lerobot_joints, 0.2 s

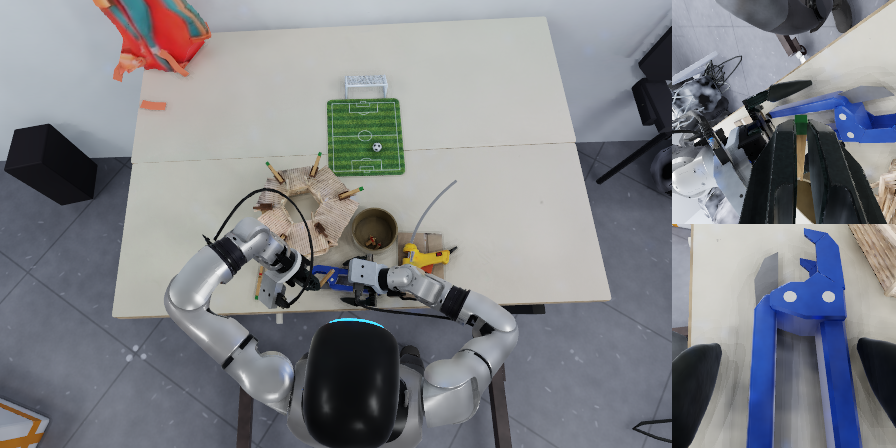R joints -52 -46 62 -13 37 25 28, 223 26 19, 3 80 -60, 100 -4 0, 77. L joints -109 75 -102 -6 55 -70 13, 192 89 112, -26 -54 -80, 48 64 -59, 6. Camera 26 35 998, 32 2 -95, 6 -100 0
{"right_j1.pos": -51.7, "right_j2.pos": -45.6, "right_j3.pos": 61.7, "right_j4.pos": -12.8, "right_j5.pos": 37.3, "right_j6.pos": 24.7, "right_j7.pos": 28.1, "right_grip.pos": 94, "left_j1.pos": -109.4, "left_j2.pos": 74.7, "left_j3.pos": -101.6, "left_j4.pos": -5.8, "left_j5.pos": 55.0, "left_j6.pos": -70.1, "left_j7.pos": 13.5, "left_grip.pos": 8}

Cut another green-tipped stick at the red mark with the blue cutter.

{"right_j1.pos": -51.7, "right_j2.pos": -45.6, "right_j3.pos": 61.7, "right_j4.pos": -12.8, "right_j5.pos": 37.3, "right_j6.pos": 24.7, "right_j7.pos": 28.0, "right_grip.pos": 95, "left_j1.pos": -109.3, "left_j2.pos": 74.6, "left_j3.pos": -101.7, "left_j4.pos": -5.7, "left_j5.pos": 54.2, "left_j6.pos": -70.0, "left_j7.pos": 13.4, "left_grip.pos": 0}
